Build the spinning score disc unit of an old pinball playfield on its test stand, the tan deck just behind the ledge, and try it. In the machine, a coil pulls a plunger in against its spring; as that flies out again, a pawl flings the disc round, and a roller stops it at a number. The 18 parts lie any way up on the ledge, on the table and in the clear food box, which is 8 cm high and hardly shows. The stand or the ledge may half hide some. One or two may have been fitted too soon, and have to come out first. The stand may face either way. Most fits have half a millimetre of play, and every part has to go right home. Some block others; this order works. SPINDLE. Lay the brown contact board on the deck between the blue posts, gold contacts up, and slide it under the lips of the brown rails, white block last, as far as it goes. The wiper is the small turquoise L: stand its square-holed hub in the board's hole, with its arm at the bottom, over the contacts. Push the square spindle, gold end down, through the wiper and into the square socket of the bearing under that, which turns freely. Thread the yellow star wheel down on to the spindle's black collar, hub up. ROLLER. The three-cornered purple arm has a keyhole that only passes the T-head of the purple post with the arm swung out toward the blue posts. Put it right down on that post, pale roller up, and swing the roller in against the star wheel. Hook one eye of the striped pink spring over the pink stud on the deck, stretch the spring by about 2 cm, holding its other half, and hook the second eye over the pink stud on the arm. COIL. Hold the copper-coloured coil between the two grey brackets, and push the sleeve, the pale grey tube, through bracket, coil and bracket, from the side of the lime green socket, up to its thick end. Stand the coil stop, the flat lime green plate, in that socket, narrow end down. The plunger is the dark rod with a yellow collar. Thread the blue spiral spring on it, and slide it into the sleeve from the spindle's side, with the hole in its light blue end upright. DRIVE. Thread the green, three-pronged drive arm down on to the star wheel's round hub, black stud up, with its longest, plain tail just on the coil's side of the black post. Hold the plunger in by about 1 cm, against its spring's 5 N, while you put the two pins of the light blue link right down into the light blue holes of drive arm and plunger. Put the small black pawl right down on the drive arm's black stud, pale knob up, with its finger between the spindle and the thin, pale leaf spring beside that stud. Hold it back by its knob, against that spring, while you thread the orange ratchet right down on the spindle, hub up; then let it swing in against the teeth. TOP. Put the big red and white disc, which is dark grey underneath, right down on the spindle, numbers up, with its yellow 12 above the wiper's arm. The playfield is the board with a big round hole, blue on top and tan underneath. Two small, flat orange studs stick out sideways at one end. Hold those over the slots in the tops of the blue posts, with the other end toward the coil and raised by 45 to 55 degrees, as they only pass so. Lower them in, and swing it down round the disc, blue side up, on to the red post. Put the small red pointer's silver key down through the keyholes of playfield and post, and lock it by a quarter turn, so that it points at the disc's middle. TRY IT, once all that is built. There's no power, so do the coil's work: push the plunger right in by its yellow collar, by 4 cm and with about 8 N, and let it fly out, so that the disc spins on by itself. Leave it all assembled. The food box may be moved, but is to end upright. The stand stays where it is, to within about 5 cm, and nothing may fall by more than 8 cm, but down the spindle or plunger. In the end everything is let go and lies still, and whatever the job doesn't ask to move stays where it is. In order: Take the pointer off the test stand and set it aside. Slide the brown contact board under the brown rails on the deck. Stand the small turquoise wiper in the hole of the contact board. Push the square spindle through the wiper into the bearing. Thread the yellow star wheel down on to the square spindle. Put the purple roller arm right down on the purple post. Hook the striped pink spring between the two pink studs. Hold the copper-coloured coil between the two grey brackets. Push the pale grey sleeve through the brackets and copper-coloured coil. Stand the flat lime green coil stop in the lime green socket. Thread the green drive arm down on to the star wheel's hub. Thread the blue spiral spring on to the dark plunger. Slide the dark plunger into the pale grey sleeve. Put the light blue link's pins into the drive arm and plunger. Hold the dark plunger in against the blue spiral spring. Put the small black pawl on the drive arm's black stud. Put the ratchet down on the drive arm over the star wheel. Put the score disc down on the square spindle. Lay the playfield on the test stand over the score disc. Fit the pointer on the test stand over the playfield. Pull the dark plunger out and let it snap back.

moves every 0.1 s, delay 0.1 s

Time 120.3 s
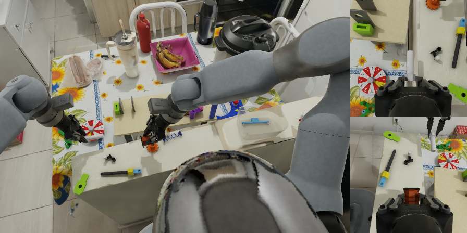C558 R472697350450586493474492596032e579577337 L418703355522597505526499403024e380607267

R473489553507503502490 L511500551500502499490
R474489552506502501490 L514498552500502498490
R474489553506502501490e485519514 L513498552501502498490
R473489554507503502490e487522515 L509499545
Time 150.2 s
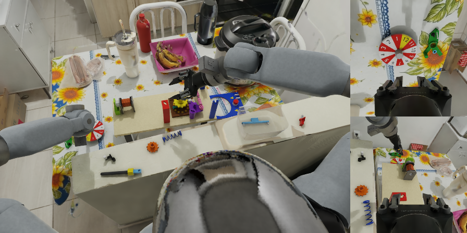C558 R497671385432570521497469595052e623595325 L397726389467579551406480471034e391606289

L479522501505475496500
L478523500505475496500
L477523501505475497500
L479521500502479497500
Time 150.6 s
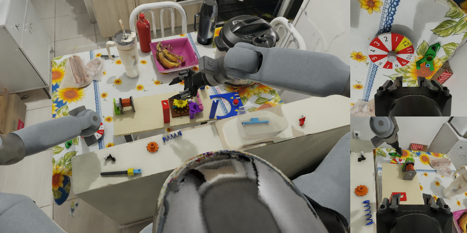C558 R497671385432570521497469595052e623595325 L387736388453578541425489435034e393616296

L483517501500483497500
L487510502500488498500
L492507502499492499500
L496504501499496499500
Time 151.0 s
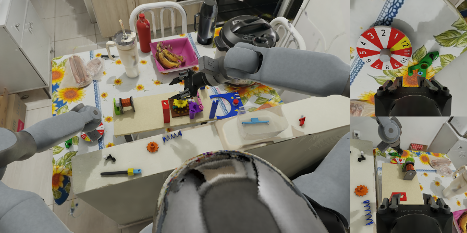C558 R497671385432570521497469595052e623595325 L382741387449580532438491422034e395622299

L500501501
L501501500
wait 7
L493512505499500501500
L486524509
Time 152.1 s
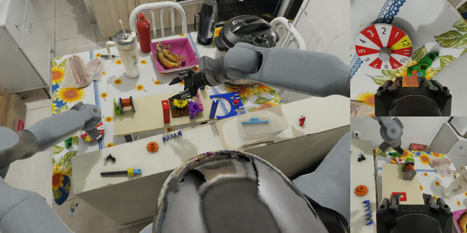C558 R497671385432570521497469595052e623595325 L381743388449580531438491422034e396624301

L485523508
L487515506
L491510506e510502509
L493510505e511500510
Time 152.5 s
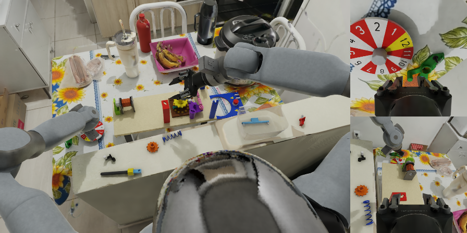C558 R497671385432570521497469595052e623595325 L377751390449580530438490422034e398628303

L493504505500501502487
L495501504500500501487
L499502500500500500471
L499500500500500500477
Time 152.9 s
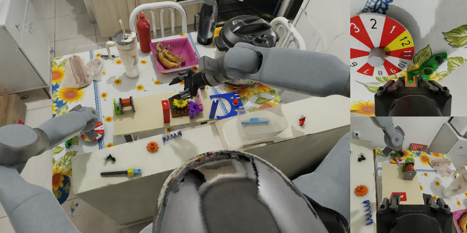C558 R497671385432570521497469595052e623595325 L375753392448580530438490422014e401629305

L500499500500500501487
L500499500500500501488
L500499500500500500488
L500494500
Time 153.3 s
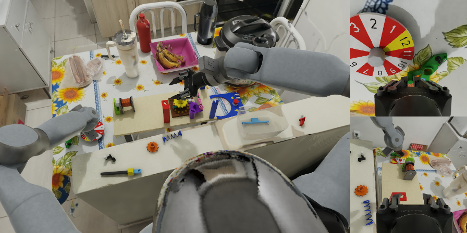C558 R497671385432570521497469595052e623595325 L375753392448580530439490422014e401628305

L500489500
L499473501e499476498
L499462500e497469495
L499471502
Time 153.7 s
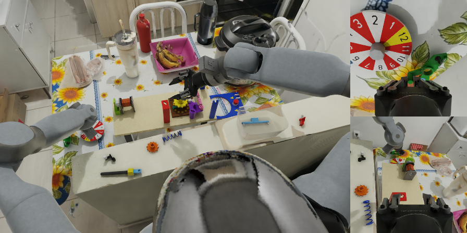C558 R497671385432570521497469595052e623595325 L375746391448580530439490422014e400624305

L500492499
L500503496
L499501498
hold
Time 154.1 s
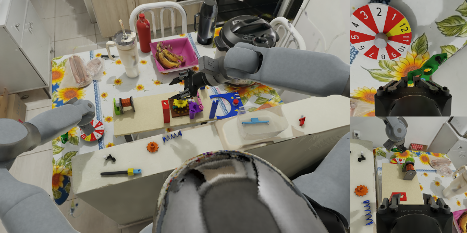C558 R497671385432570521497469595052e624596324 L375741392448580530438490422014e400619304

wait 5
R512502497501501501500 L508489502500502500490
R525504494503502501500 L517478504500503499490
R539507489504504502500 L529464510501504498490
R545508486504504503500 L537458511501505497490
R549509484504505503500 L543457511501507496490
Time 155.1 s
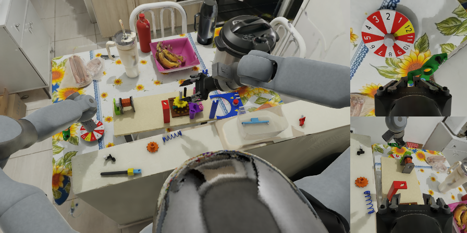C558 R512674384432567529503463593052e636604313 L384730394451581532435491425014e400612302

R548508484504505503500 L544458511501507496490
R547508483504505503500 L545460510500507497490
R548508485504505503500 L546460510500507497490
R548507485504505504500 L548461510501508497490
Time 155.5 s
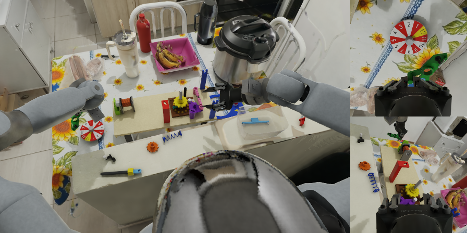C558 R533677379432563538510457590052e649624291 L401715397459584536428494431014e401603301

R548506486504505504500 L547461510501508497490
R547506487505505504500 L549463508500508497490
R547504488506506504500 L549463509501508498490
R541505489504505504500 L549464508501509498490
